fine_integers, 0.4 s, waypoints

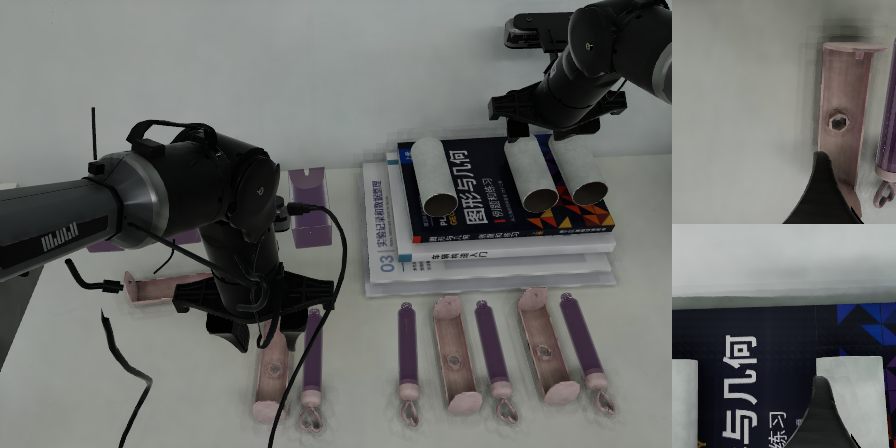R 562 -200 121, 50 1 -87, 2 -100 -1, 50. L 311 118 72, 0 -1 -100, -2 -100 1, 41. Camera 12 29 565, 67 3 -74, -1 -100 -4
56186,-20002,12108,-30278,-210,-8041,4987,31100,11807,7236,31270,-332,-19,4064

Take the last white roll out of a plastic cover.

55867,-19678,13746,-30193,-316,-8020,4977,31241,11964,7157,31337,-323,55,4054
